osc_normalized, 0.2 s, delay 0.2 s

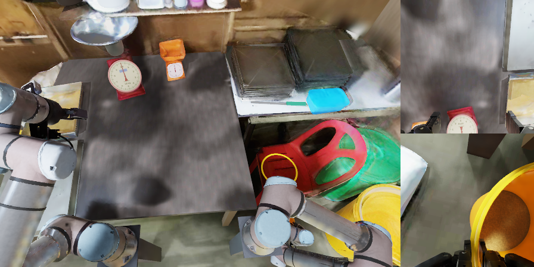R 13 -593 278, 7 1 -100, 97 23 7, 14. L 371 374 1220, 49 3 -87, -1 100 2, 87. Camera -96 -49 1800, 54 -3 -84, -7 -100 -1

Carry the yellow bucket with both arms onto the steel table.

[0.003, 0.001, 0.000, -0.001, 0.005, -0.002, 1.00, 0.000, 0.000, 0.000, 0.000, 0.000, 0.000, -0.99]
